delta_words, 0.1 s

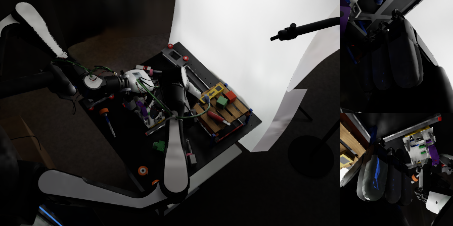R -15 992 586, -68 73 4, -63 -57 -53, 87, tips 32 126 72, 34 14 80, 23 74 6, 39 72 -7, 54 70 -20. L -98 1061 649, 38 77 -52, 80 0 59, 17, tips 36 -95 72, 35 -51 75, 19 -74 13, 34 -73 -1, 48 -73 -14. Camera 1142, 0 86 51, 100 0 0

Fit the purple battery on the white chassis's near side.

R right 0 open 6t500499500i500501500 L down 11 tipaway 0 close 17t500500500
